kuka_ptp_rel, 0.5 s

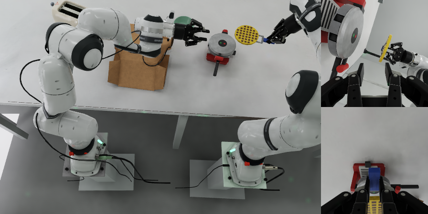R joints -4 -13 -14 -126 22 111 78, 482 -462 211, 10 37 -92, -97 23 -1, 18. L joints -15 24 -29 -108 -103 132 27, 506 -164 188, 2 -99 -14, 32 -13 94, 41. Camera -313 19 1129, 41 2 -91, 6 -100 1

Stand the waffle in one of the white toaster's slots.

R: PTP_REL {A1 2.37, A2 0.48, A3 2.96, A4 0.50, A5 1.15, A6 1.85, A7 4.43}
R: GRIP(0.0)
L: PTP_REL {A1 1.00, A2 8.82, A3 2.01, A4 13.76, A5 9.88, A6 -12.10, A7 5.50}
L: GRIP(41.8)
